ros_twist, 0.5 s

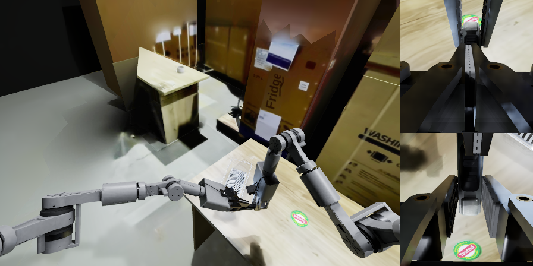R 454 -222 146, -1 -1 -100, 100 9 -1, 20. L 453 -174 153, 9 -84 -53, -100 -10 0, 0. Base. Camera 57 1 838, 77 0 -64, 1 -100 0

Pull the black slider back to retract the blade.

right_twist: {linear: {x: 0.001, y: 0.001, z: 0.000}, angular: {x: 0.00, y: 0.00, z: 0.00}}
right_gripper: {position: 0.000}
left_twist: {linear: {x: -0.011, y: 0.017, z: 0.016}, angular: {x: 0.01, y: 0.00, z: -0.01}}
left_gripper: {position: 0.000}
cmd_vel: {linear: {x: 0.000, y: 0.000}, angular: {z: 0.000}}
